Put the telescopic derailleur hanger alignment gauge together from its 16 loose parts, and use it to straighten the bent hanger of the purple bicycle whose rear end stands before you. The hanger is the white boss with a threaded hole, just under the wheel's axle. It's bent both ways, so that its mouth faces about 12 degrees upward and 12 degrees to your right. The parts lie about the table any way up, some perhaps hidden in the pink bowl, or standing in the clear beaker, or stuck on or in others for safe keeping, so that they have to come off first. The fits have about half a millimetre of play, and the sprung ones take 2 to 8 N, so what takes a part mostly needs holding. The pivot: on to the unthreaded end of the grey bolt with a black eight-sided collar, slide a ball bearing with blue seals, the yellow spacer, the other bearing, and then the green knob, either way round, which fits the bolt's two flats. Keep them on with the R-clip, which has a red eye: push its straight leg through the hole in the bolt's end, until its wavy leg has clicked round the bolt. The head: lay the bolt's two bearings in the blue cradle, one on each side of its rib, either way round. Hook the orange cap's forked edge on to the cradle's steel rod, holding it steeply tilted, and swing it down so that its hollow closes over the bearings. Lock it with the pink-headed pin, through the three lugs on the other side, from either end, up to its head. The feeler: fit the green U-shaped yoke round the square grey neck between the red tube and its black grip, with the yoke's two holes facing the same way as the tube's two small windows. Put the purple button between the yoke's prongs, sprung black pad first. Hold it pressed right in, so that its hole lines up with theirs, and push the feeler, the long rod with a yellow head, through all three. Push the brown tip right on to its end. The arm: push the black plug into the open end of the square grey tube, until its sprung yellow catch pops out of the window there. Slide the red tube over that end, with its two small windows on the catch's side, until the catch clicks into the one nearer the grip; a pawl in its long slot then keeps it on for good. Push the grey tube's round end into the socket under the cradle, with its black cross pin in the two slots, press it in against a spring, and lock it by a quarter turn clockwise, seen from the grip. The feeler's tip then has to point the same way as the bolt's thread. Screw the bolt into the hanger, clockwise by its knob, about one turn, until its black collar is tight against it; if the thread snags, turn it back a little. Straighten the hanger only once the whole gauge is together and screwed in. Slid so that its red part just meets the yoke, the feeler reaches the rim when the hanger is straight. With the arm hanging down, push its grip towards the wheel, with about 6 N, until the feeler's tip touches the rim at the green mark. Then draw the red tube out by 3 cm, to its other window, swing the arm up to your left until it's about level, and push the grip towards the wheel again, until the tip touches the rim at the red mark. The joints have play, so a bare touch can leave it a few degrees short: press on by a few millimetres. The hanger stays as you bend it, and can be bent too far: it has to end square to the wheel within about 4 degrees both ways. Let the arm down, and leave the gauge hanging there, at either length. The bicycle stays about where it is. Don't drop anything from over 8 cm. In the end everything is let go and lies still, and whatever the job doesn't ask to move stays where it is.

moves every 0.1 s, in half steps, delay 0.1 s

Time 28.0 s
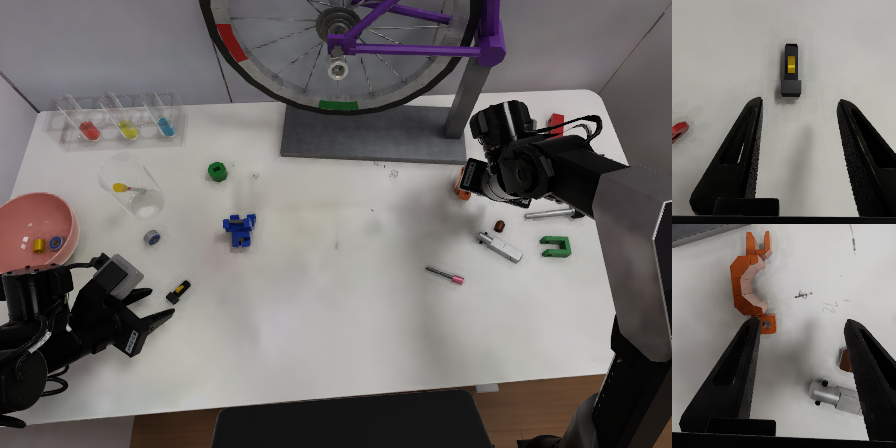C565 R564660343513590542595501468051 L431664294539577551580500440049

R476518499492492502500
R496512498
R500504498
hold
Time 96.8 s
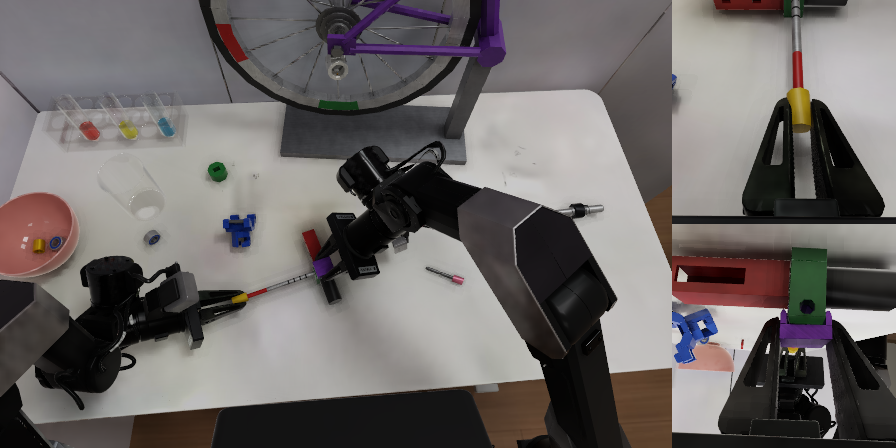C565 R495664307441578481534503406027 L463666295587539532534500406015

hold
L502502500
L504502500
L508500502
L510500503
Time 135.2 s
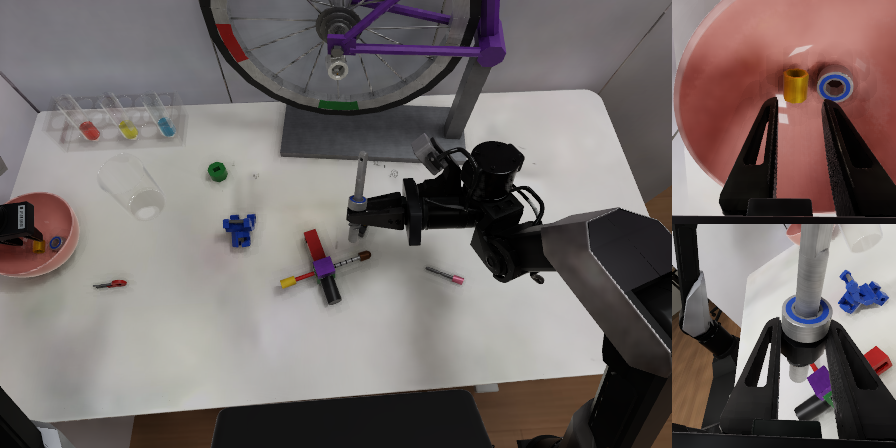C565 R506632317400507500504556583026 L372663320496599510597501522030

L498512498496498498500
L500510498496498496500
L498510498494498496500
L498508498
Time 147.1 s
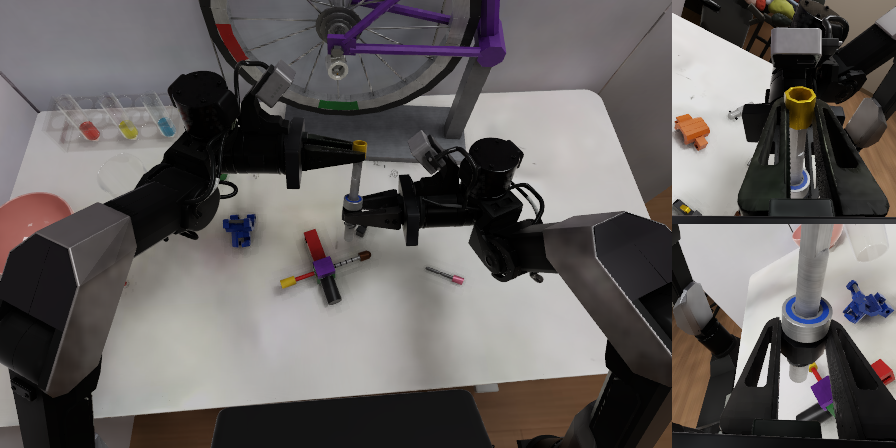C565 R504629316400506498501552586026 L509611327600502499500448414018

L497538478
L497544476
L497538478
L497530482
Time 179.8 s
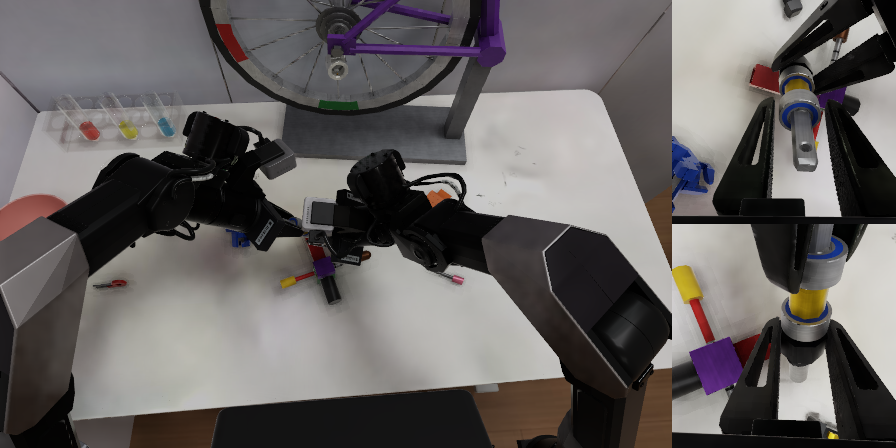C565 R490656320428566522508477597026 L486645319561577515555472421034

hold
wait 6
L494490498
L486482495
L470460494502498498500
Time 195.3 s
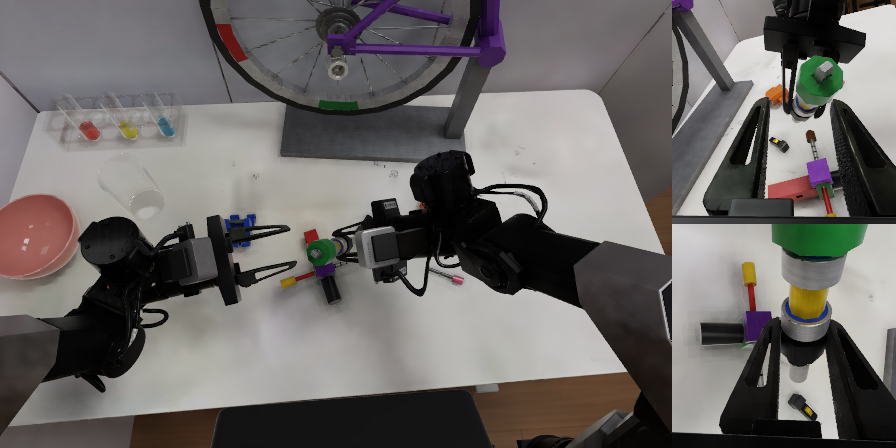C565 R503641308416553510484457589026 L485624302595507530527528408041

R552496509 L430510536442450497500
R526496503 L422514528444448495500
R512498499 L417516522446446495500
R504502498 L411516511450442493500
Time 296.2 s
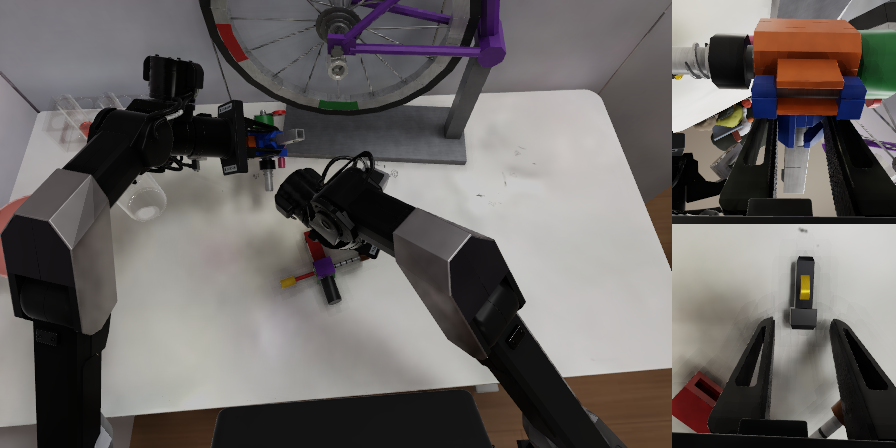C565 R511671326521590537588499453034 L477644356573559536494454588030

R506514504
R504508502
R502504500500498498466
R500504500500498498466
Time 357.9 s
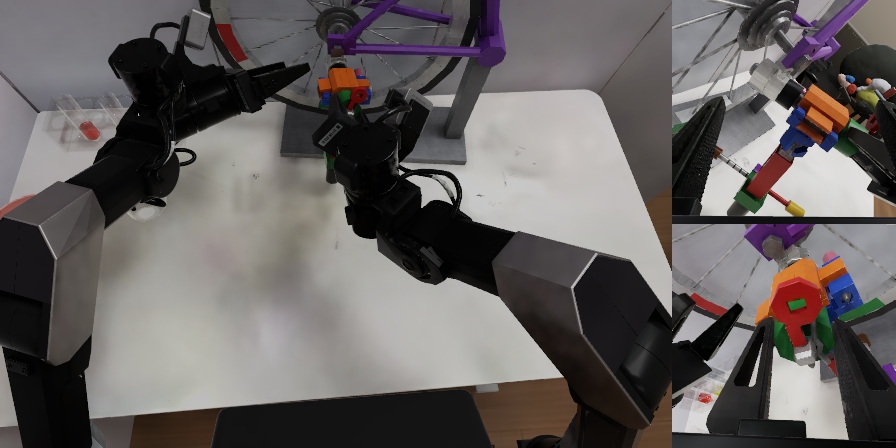C565 R504614350485518597575566500034 L486609362585503553543438435098

R502504504
R502502504
R502502506
R502502506
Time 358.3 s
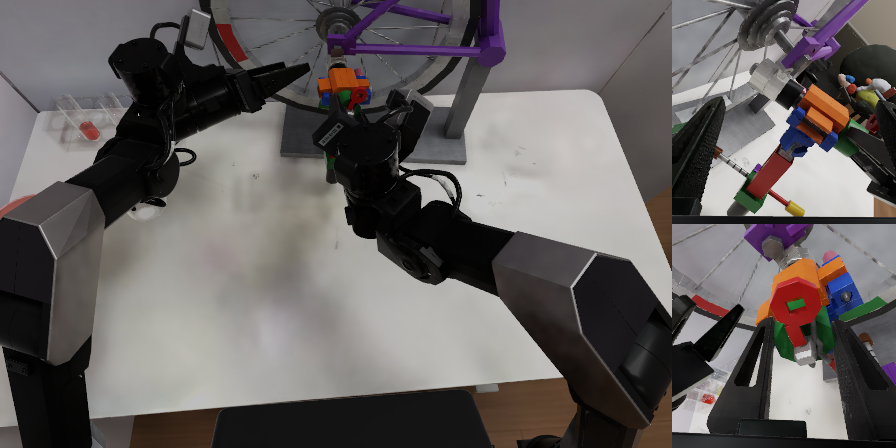C565 R504614350485517597574567499034 L486609362585503553543438435098

R502504504
R502504504
R502504504
R502502504
R502502504
R502502504
R502504504
R502504504503498490490
R502502504503496478490
R502502504503496472490
R502502504503496472490
R502504504503498484514
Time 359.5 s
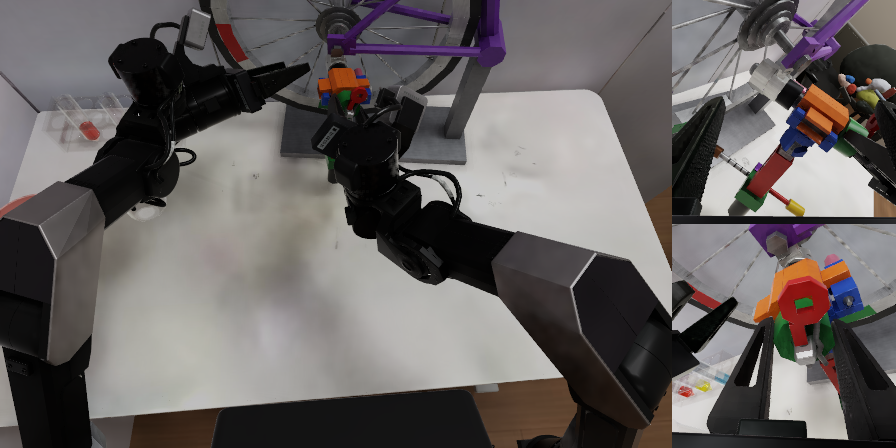C565 R504614350485517597583556503034 L486609362585503553543438435098

R502502504500500494513
R502504504500500500510
hold
R500494498
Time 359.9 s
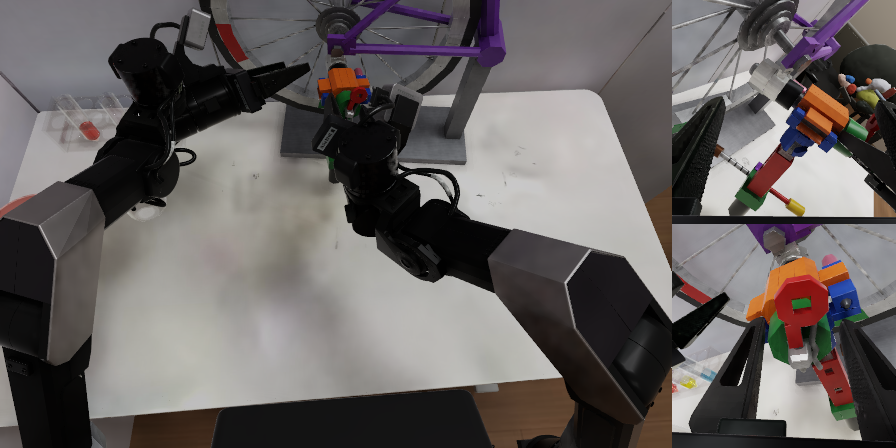C565 R505615351485518597586551504045 L486609362585503553543438435098

R500492498
R500494498
R500496498
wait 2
R499496486
R497492472
R508486452 L500502498
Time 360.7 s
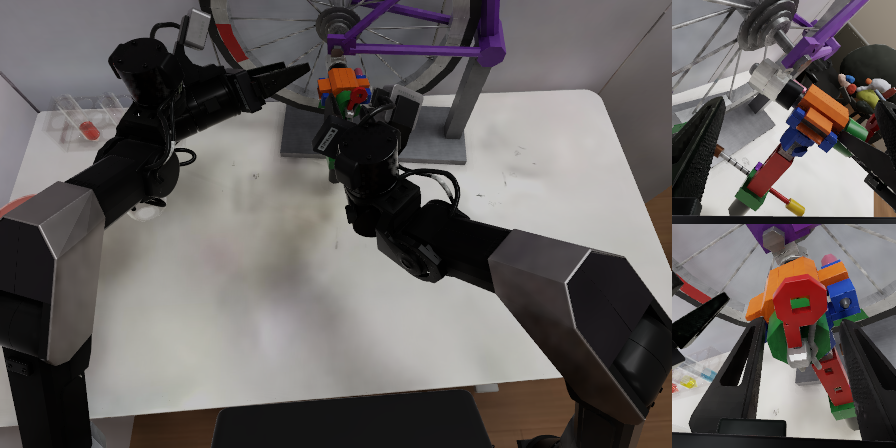C565 R505615350485518597586551504045 L486609362585503553543438435098

R515480437500500504500 L500506498500498502500
R553480453496506504500 L501508480501486514500
R585478474492510504500 L506510460503476524500
R622480500486516505500 L514502421504462536500
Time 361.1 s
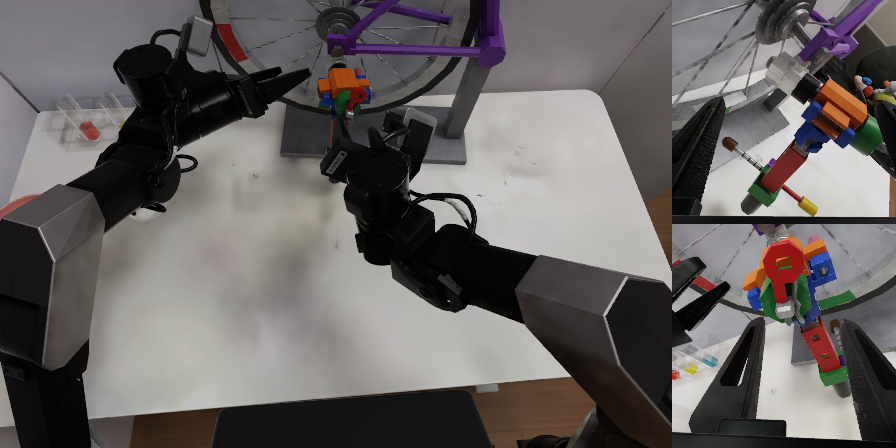C565 R510615341486521597586552501045 L486612361580509559552441439098

R643480518484518505500 L515500401507450548500
R647476524486520505500 L529514397505448552463
R645476524486522505500 L539528410503448552463
R607480518490516503500 L559556441503448554460
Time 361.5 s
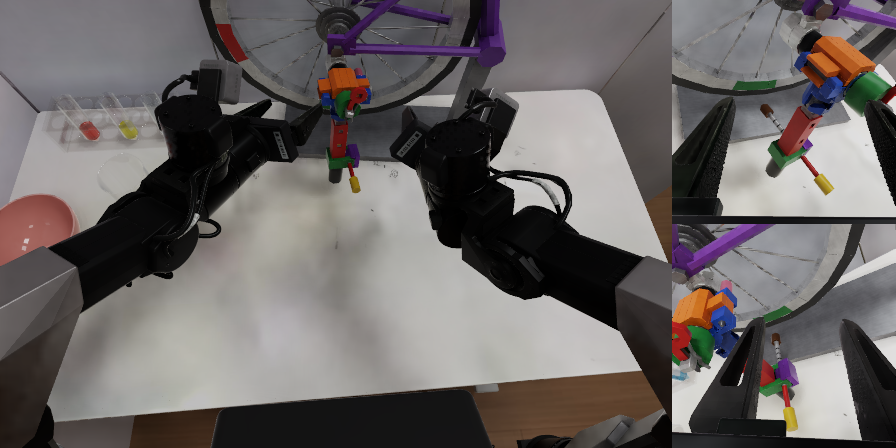C565 R533614344495534594584552486045 L487613346543527586588468466075

R573482512496512502500 L576576468503450554476
R536490506500506502500 L583584486501454548488
R514496503 L579582492500458544500
R504498500 L550554509501474528500
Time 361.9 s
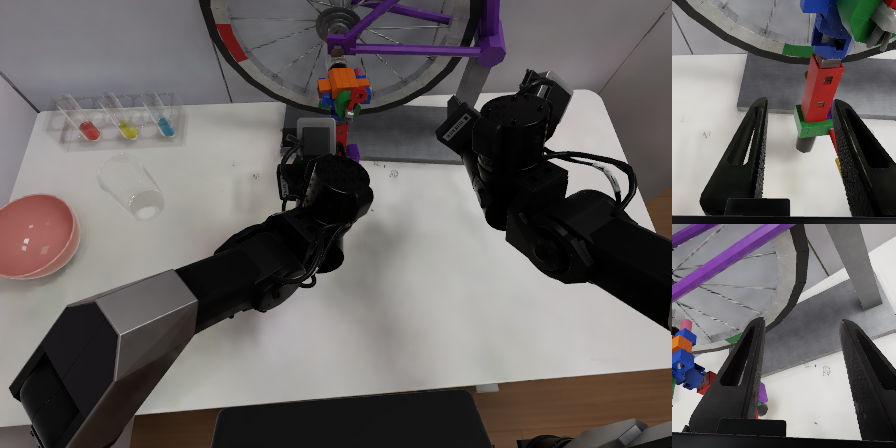C565 R545612346500537593582553479045 L497627341495532594600504504043

L527534525501488514500
L500512530502494504500
L499502526
L499500514
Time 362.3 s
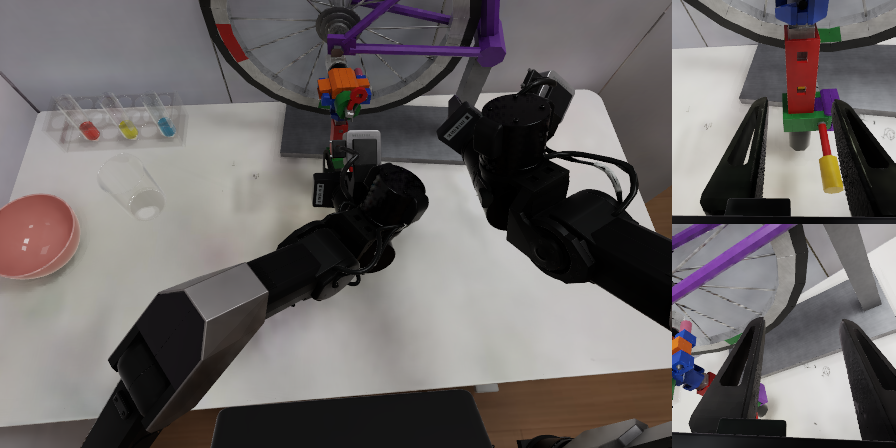C565 R545612346501537593582553479045 L503634344484531594598515512043

L500498506
hold
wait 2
L500504508500500498500
L499508516500498494500
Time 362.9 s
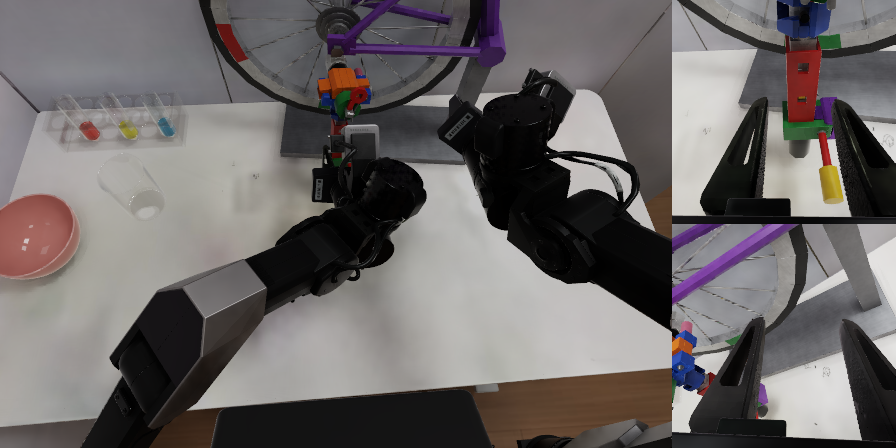C565 R545612346501537593582553478045 L503634345484531594598514512043

L499512526502498494500
L497512528502498494500
L497512526502498494500
L497506520
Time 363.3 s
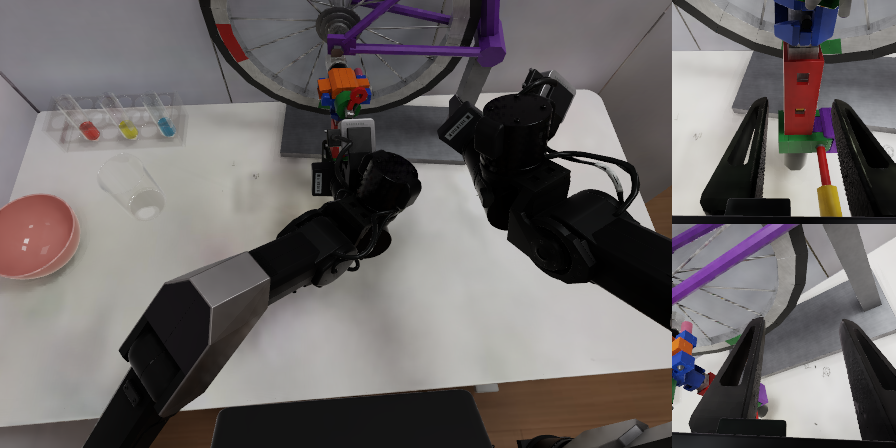C565 R545612346501537593582553478045 L502636349484531594599510513043

L499504516
L499504514
L497504514
L497506514
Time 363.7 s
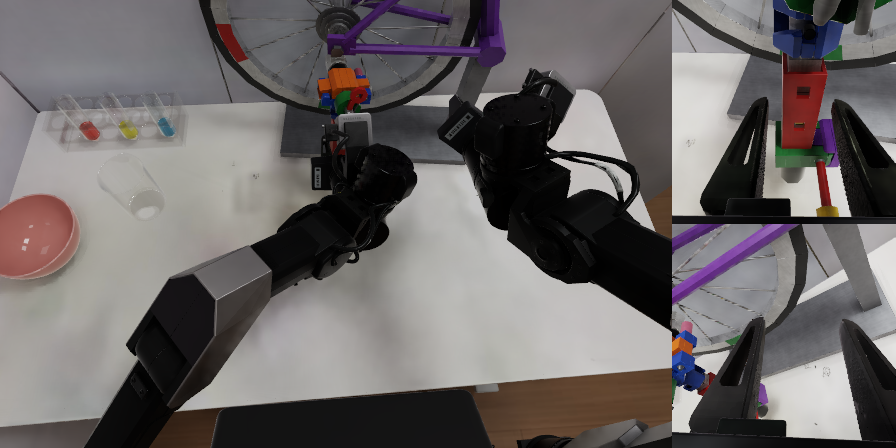C565 R545612346501537593582553478045 L502637352484530594599509514043

L497504512
L499502510
L500500506500498500460
L500498504500498500460
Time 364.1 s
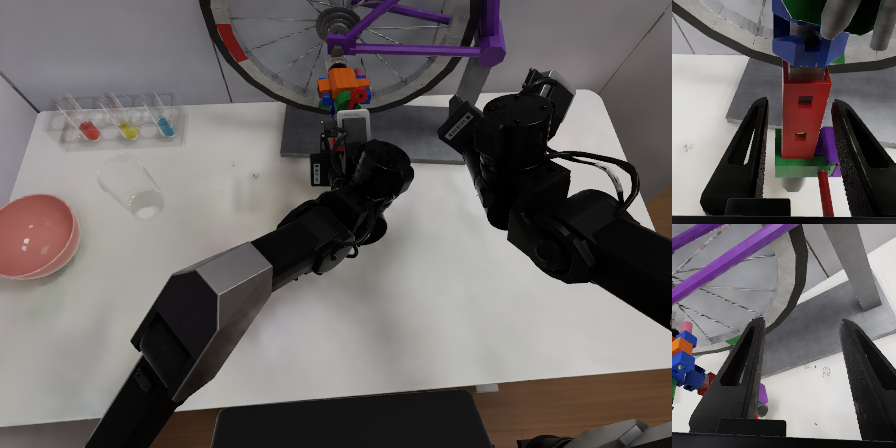C565 R545612346501537593582553478045 L502638354484530594599509514035

L500500502500500500473
L500500500500500500480
L498500500500500500480
L498498500500500500480
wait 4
L504502502506498496490
L508506504510498493490
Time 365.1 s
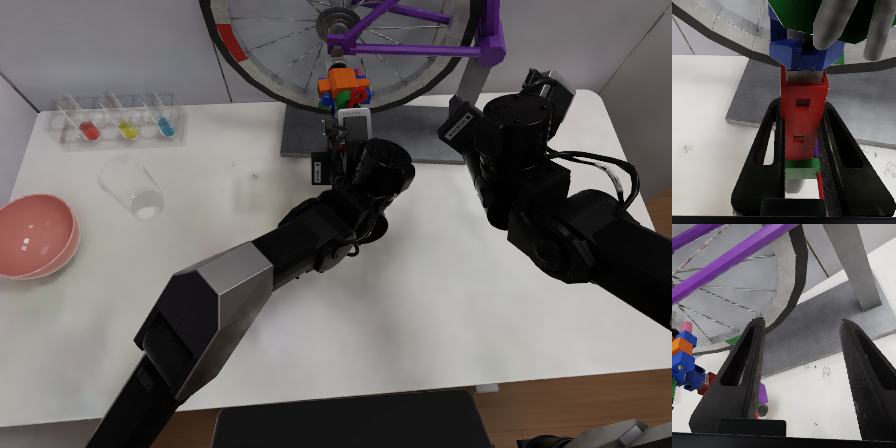C565 R545612346501537593582553478045 L502637355484530594599508514022

L507506510517500491490
L507508512520500491490
L503512516520500495490
L499518520518500501490
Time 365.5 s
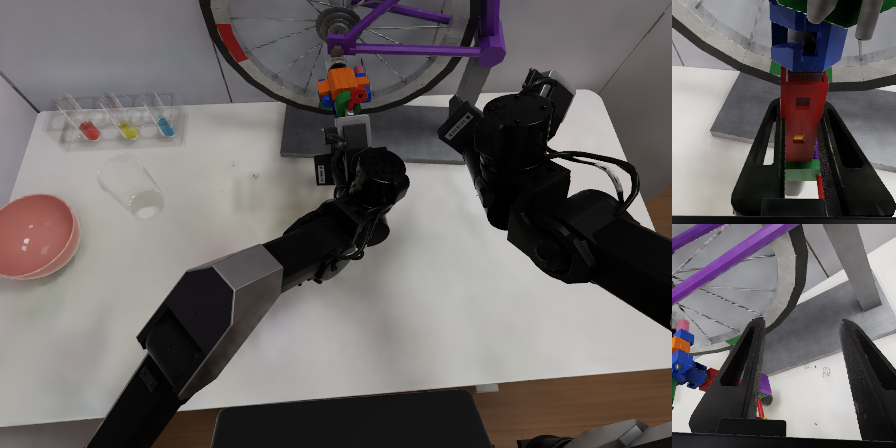C565 R545612346501537593582553478045 L504637356485519597599500515022

L497520518514500503490
L495518518512502503490
L495516518512502503490
L495514520514500503490
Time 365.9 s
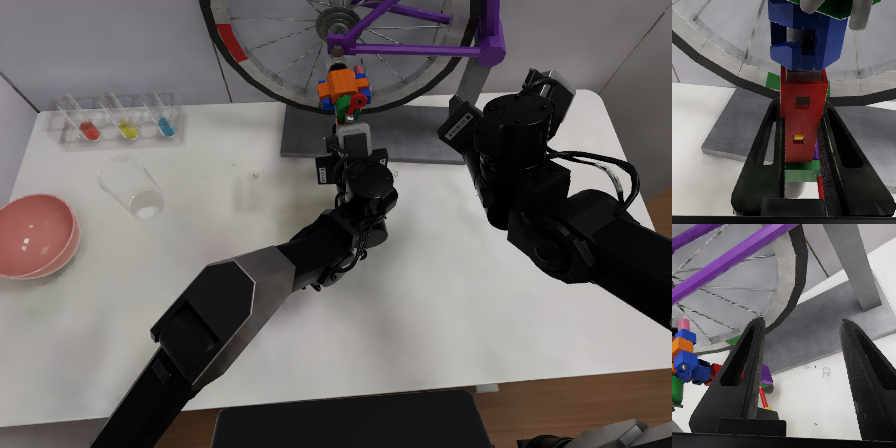C565 R545612346501537593582553478045 L504638359485508599599499515022

L495514514508500502490
L495510512504500502490
L495508514506500502490
L495508512
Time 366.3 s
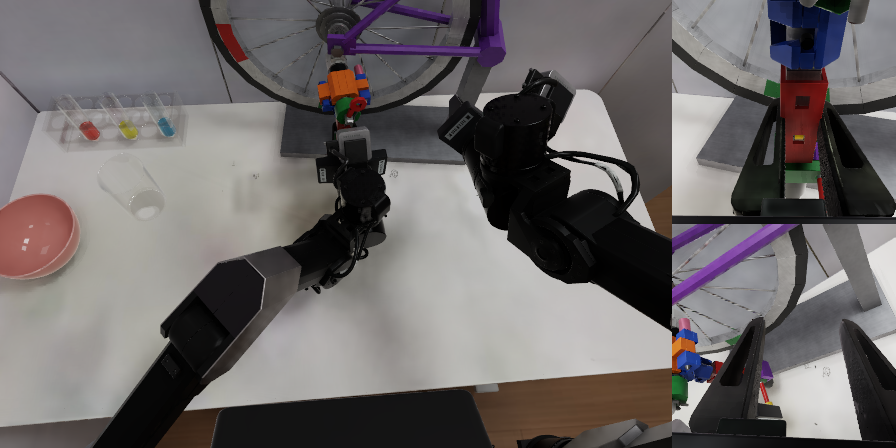C565 R545612346501537593582553478045 L504639360485501599599499515022

L493508512
L493506510
L493508510
L493506510
L493506510
L493508510
L493506510
L493506510
L495508510
L493506510
L493506510
L493506510
L494504502490500501490
L496504494480500501490
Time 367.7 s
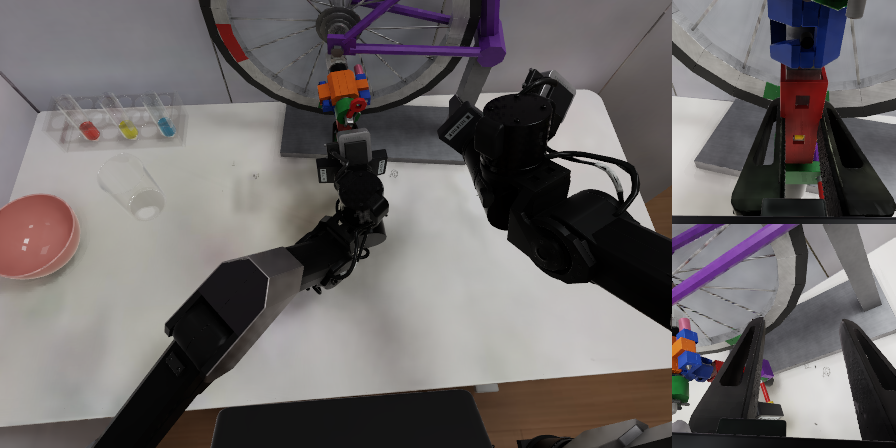C565 R545612346501537593582553478045 L504639361485500599599498515022

L494502494482500503490
L496502496490500503490
L496518500494500502490
L496532502492500504490
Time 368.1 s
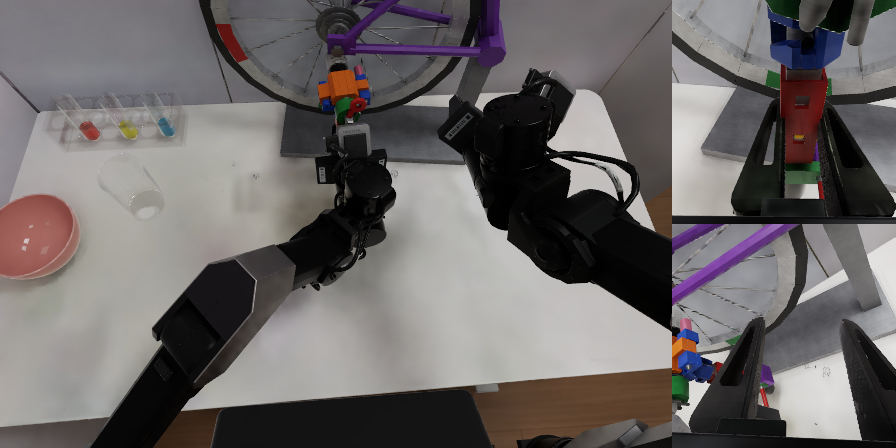C565 R545612346501537593582553478045 L504639359486509599599500514022

L496540504494500504490
L494546506494500506490
L494546506494500506490
L492554504492500508490
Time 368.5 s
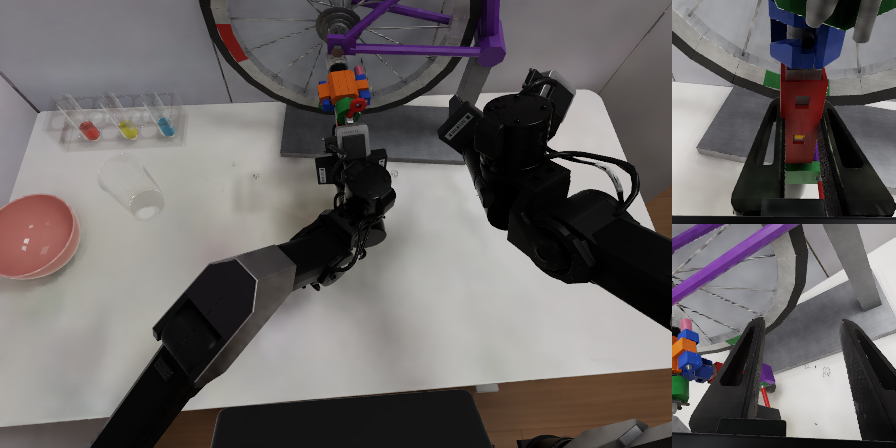C565 R545612346501537593582553478045 L504640360486508599599498514022

L492562504492500508490
L492564504491500510490
L494560504491498510490
L496538504494500506490
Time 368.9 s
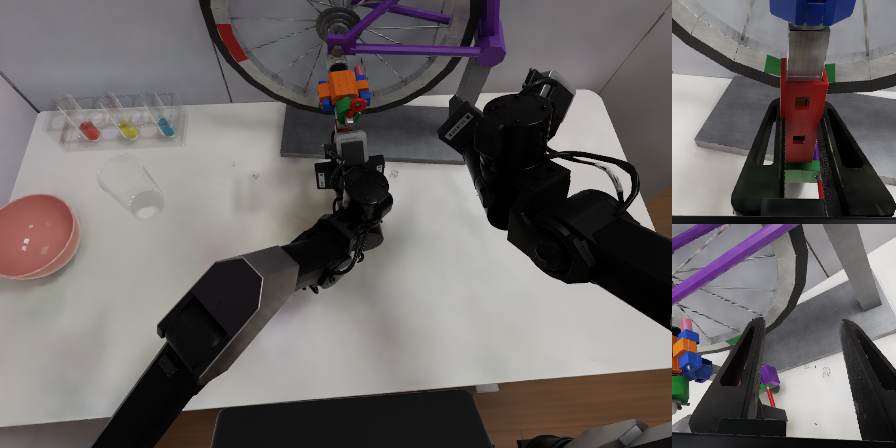C565 R545612346501537593582553478045 L503645360486510599599500514022

L498520502
L498506502498500500490
L498498500500500498490
hold
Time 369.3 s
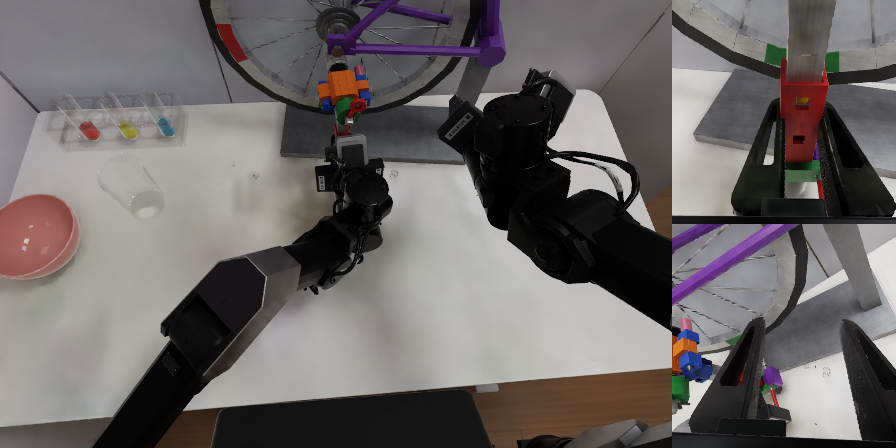C565 R545612346501537593582553478045 L503647360486510598599500514022

hold
L498504502
L498504502
hold
L482502499497498516490
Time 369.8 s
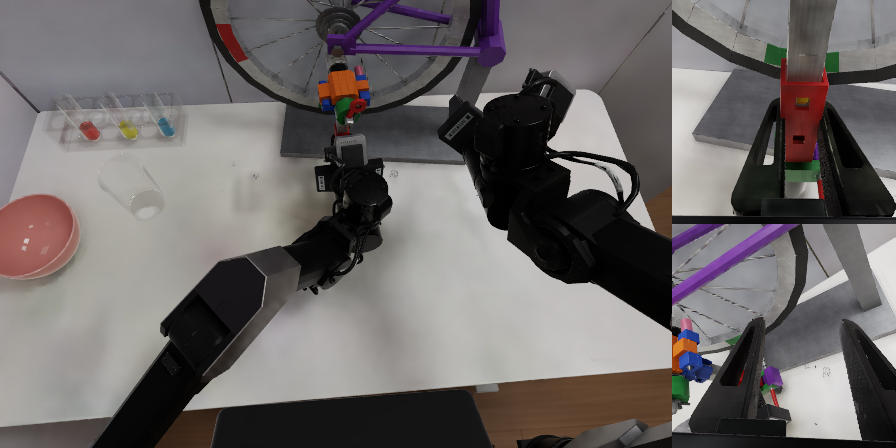C565 R545612346501537593582553478045 L503647360486510598599500514022

L466502496494496530490
L436492491491496558490
L415478488488496579490
L407462485485496589490
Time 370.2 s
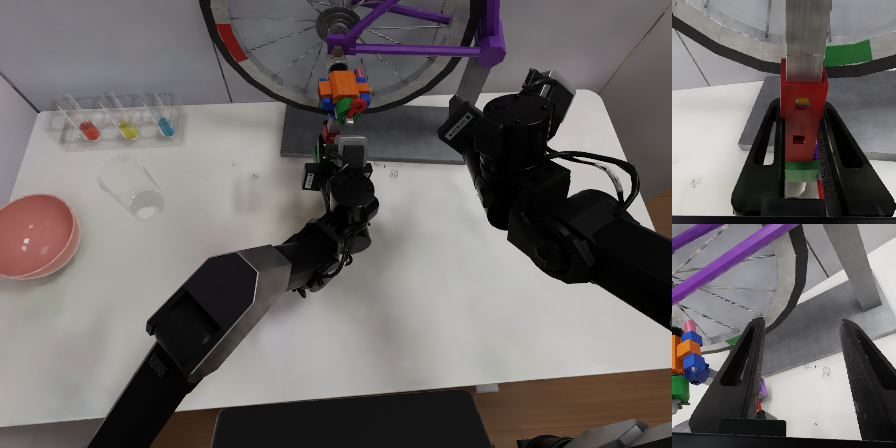C565 R545612346501537593582553478045 L495646359482509598594531514022

L411448485485496591490
L429440488486496581490
L442438489488496569490
L456438492491496564490
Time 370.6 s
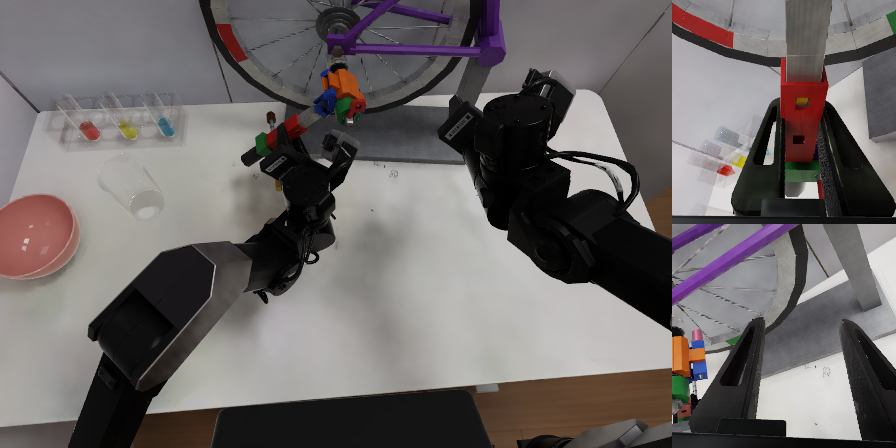C565 R545612346501537593582553478045 L480636357476505597557581510022

L464440492493496560490
L474438495493496556490
L482436497493496554490
L490448497494498542490
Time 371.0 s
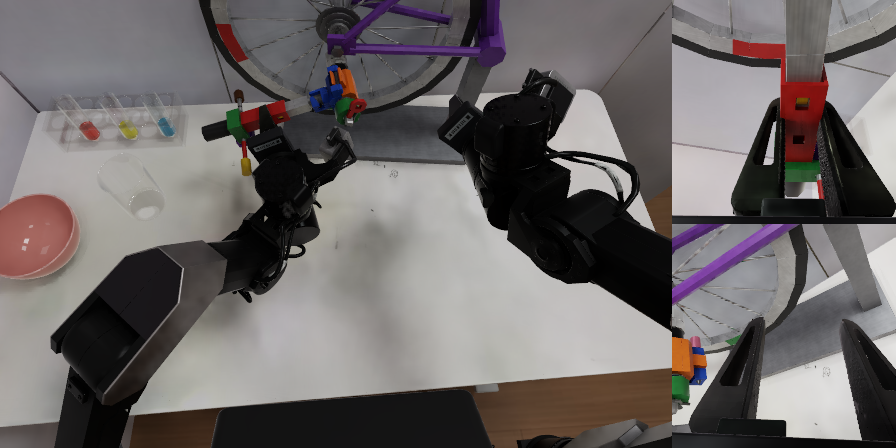C565 R545612346501537593582553478045 L475624355474499596517598505022

L494462500497498528490
L496478500499498514490
L496490500
L496494500
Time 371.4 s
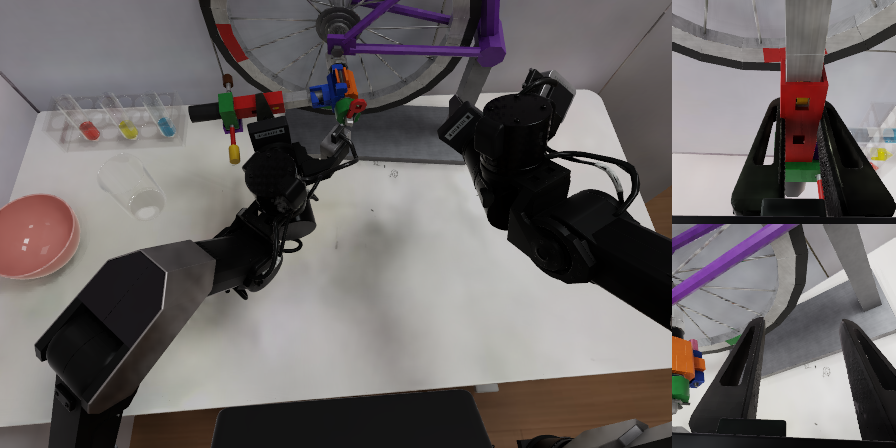C565 R545612346501537593582553478045 L474619355474497596500600503022

L498494500
L498494500
L496496500
L498496500
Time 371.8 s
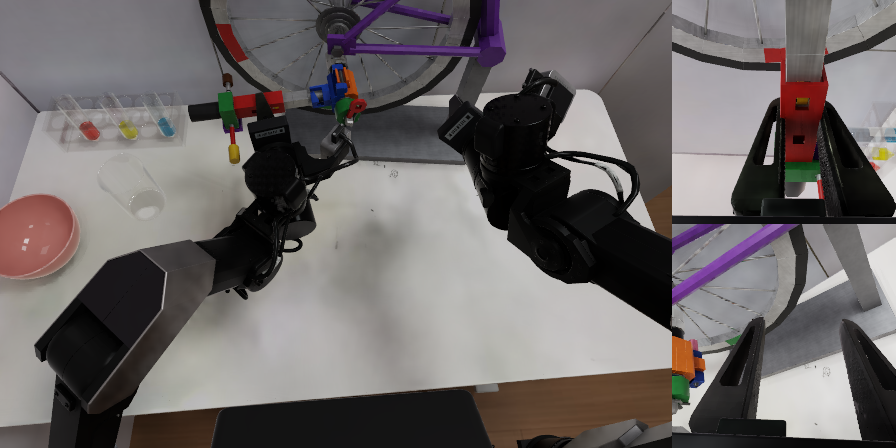C565 R545612346501537593582553478045 L474619355474497596499600503022

L498496500
L498496500
hold
hold
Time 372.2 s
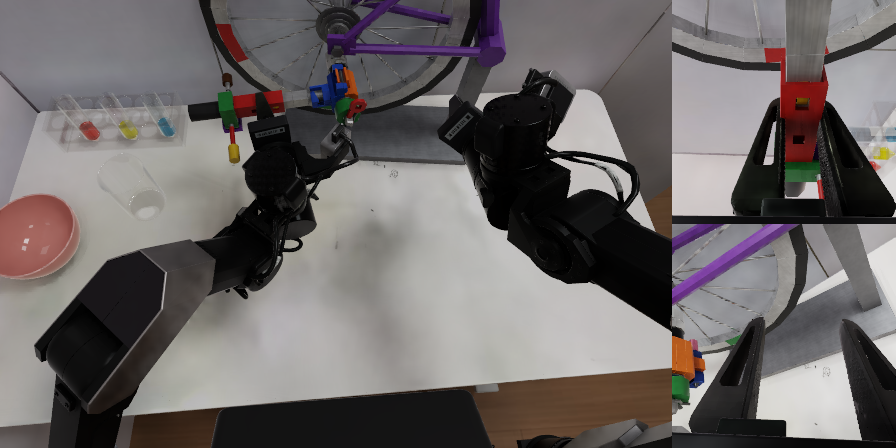C565 R545612346501537593582553478045 L474619355473497596499600502022

L498500508500508500490
L497504514498518500490
L495502520498524500490
L493500520500524500490
L489504521500522500490
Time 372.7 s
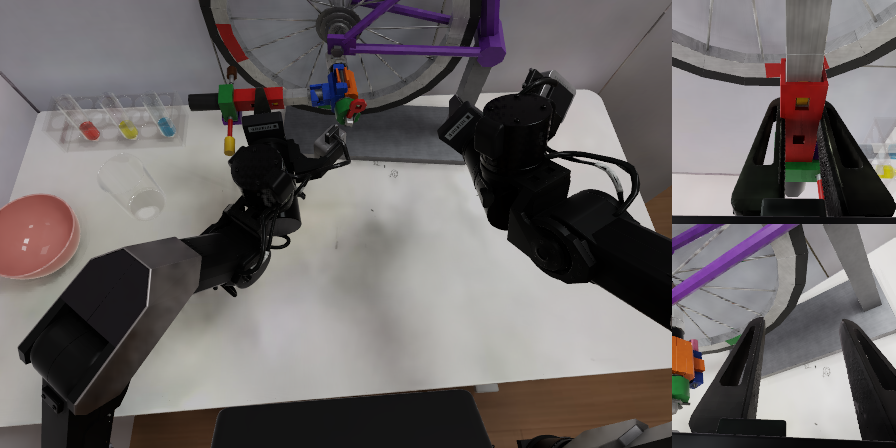C565 R545612346501537593582553478045 L474618357485498599498600502022

L487506523500518500490
L489506521500514500490
L491506516498508498490
L491502516500508498490
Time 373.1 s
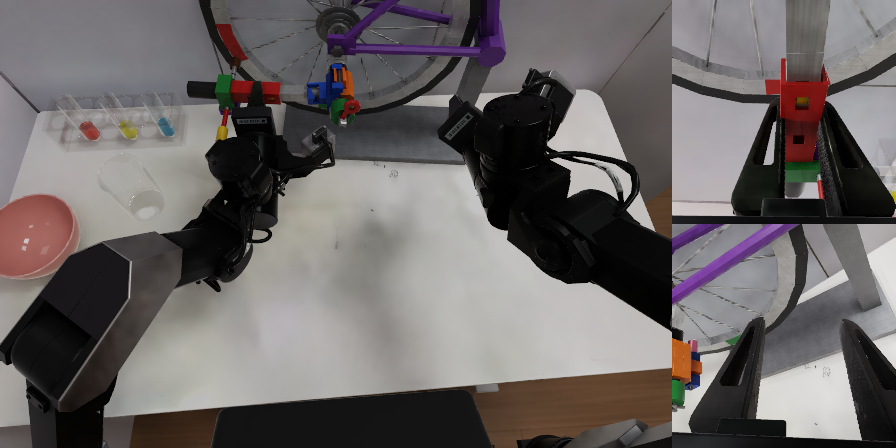C565 R545612346501537593582553478045 L473618360497498600498600502022

L493498518500512498490
L491498518500512498490
L493498514502508498490
L495498510
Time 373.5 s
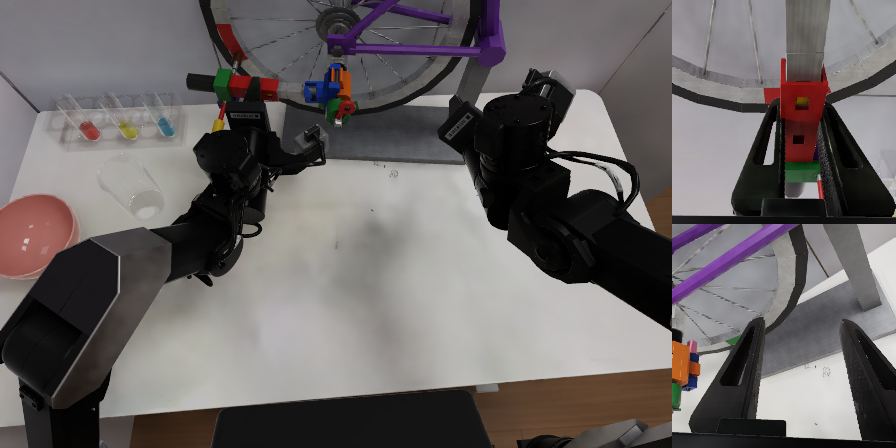C565 R545612346501537593582553478045 L473618362503498600499600502022

L496498508
L496496508
L496498508
L496498508
L496498506
L496498506
L496498506
L496498506
L496498506
L496498508
L498498506
L496498506
L496498506
L495498510502504498490
L495498514502508498490
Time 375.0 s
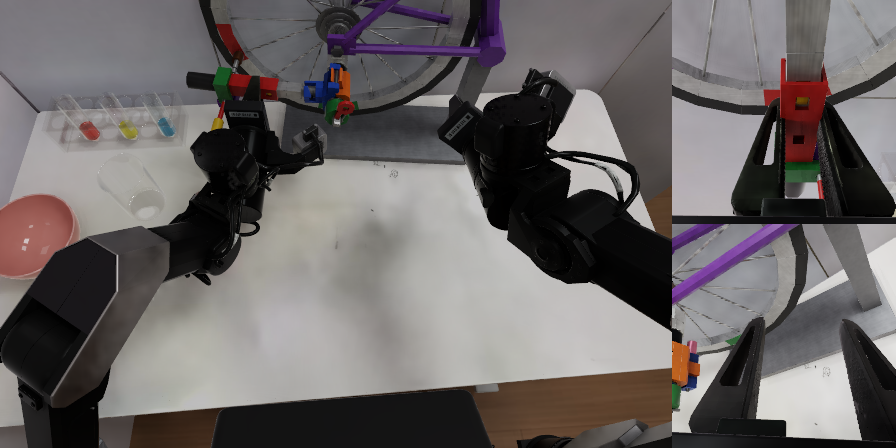C565 R545612346501537593582553478045 L473618362505498600499600502022

L495500514500506498490
L495500512500504498490
L495500510
L496500508
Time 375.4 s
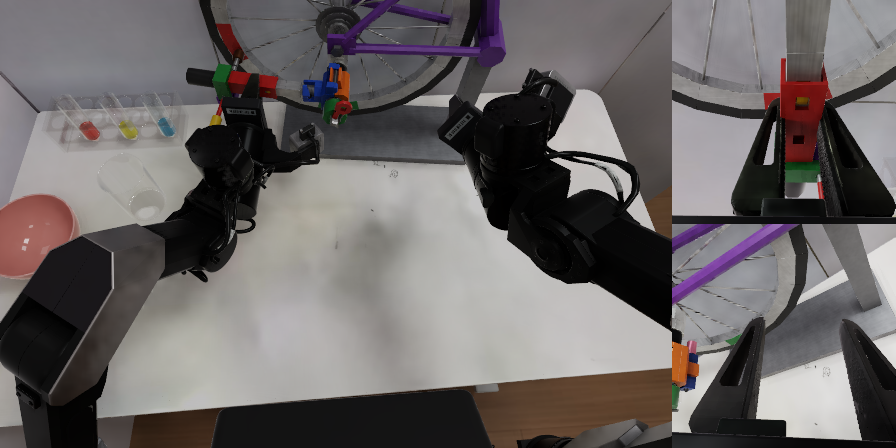C565 R545612346501537593582553478045 L472618363507498600498600502022

L496500508
L496500508
L496500508
L498500508
L498500508
L496500508
L496500508
L496500508
L498500508
L496500508
L496500508
L498504500500496496490
L498508496500490496490
L500508494500490496490
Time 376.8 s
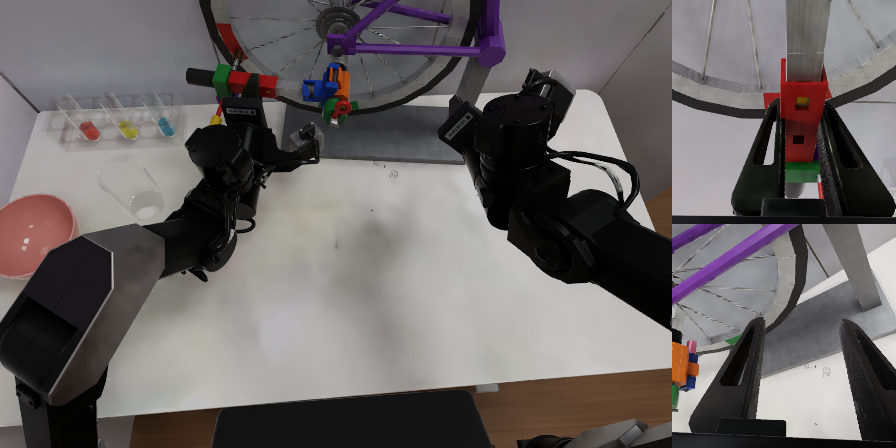C565 R545612346501537593582553478045 L472618363506498600499600502022

L500506492500488496490
L501506488498486494490
L503506486500484494490
L505504490500490496490
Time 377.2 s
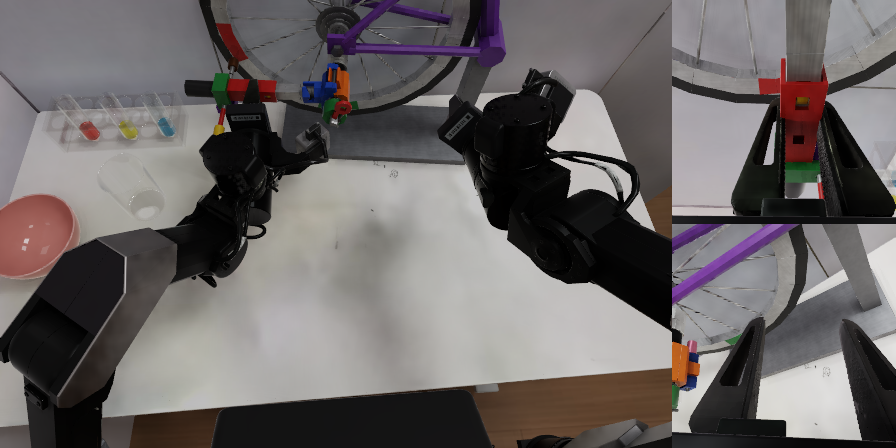C565 R545612346501537593582553478045 L472619361496499600501600501022

L506504496
L506504498500498498490
L506502498
L506504500
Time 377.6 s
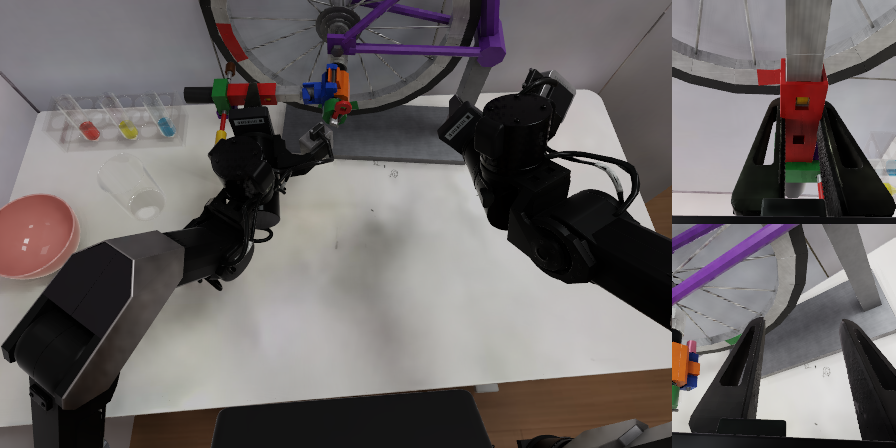C565 R545612346501537593582553478045 L472620360491499600502600501022

L506502500
L506502500
L504502500
L504500498
L504500498
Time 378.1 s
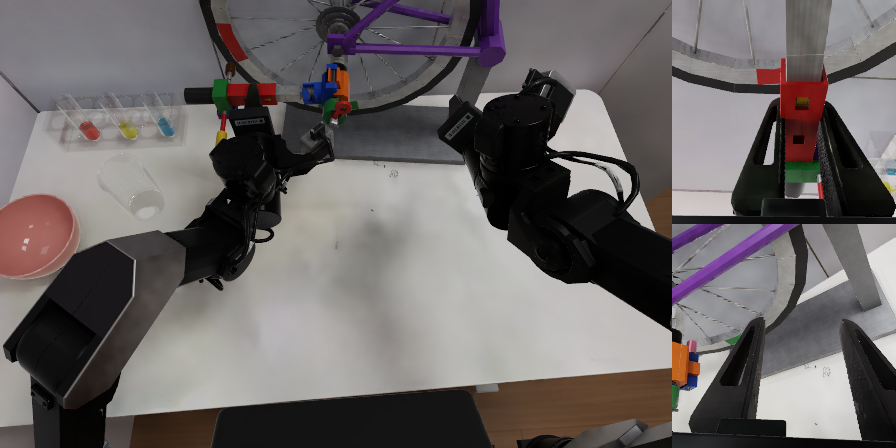C565 R545612346501537593582553478045 L472620360491499600502600501022

L504500500
L504502500
hold
L504516498499500486490
L504534498498500470490
L516568499497502440490
L526594499496502416490
L550598499495502404490
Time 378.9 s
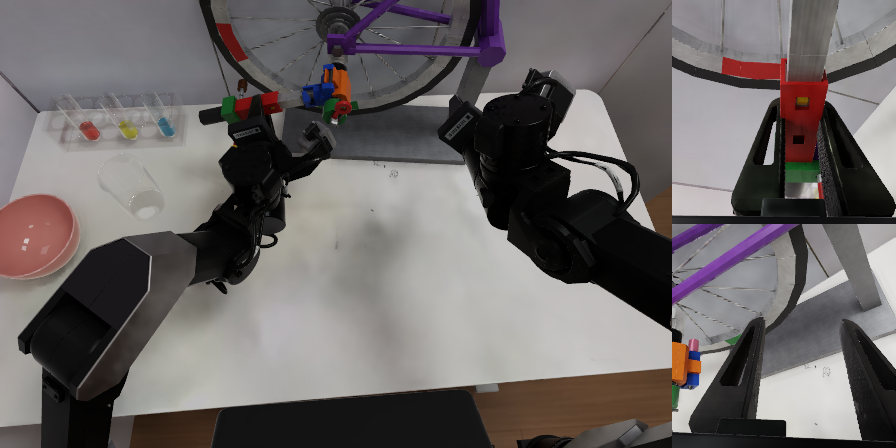C565 R545612346501537593582553478045 L474628360492503600537593501022

L568592500493502400490
L586574498495502402490
L594560499495502402490
L584540496496502422490
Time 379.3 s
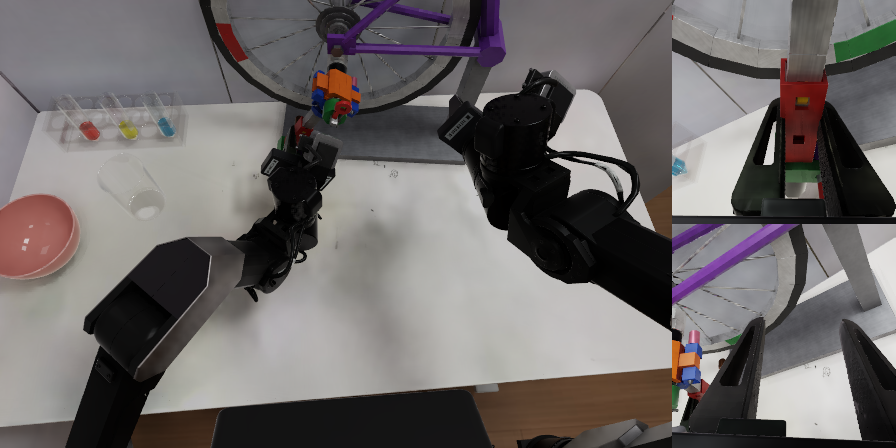C565 R545612346501537593582553479045 L488644360499510599591541497022

L568522498497502444490
L534514500497500472490
L514506499498500492490
L502506500
